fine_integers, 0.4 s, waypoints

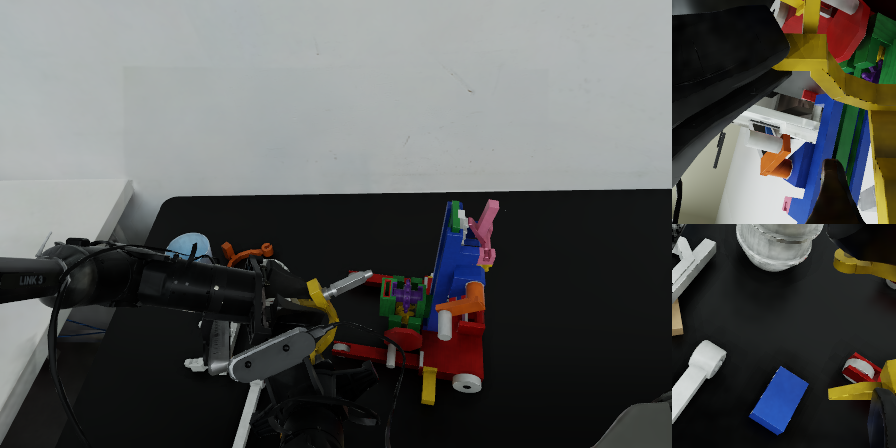R 242 71 137, 76 4 -65, 28 -92 27, 8. L 311 79 173, 10 -89 -45, 95 22 -24, 44. Camera 20 25 635, 68 3 -73, -1 -100 -4
24190,7061,13688,26813,5745,12434,780,31099,7941,17264,12503,18360,-10352,4434

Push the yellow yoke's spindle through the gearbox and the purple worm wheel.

24192,7069,13674,26821,5744,12428,0,31615,7803,17068,12417,18325,-10023,4420
